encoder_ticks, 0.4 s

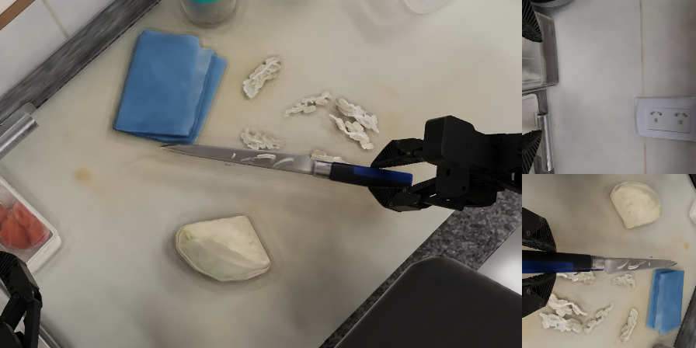R joints 56 -19 -14 -152 7 44 39, 225 -223 62, 51 39 -76, 61 -79 1, 26. L joints 20 9 6 -139 9 38 -5, 487 232 195, 96 -13 -24, -13 -99 -1, 95. Camera 170 41 1065, 16 -15 -98, -69 -72 0
2685,1833,1892,313,2130,2550,2494,26,2279,2148,2114,470,2148,2477,1988,95

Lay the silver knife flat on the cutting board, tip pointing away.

2843,2009,1789,307,2007,2462,2354,0,2279,2148,2114,470,2148,2477,1988,95
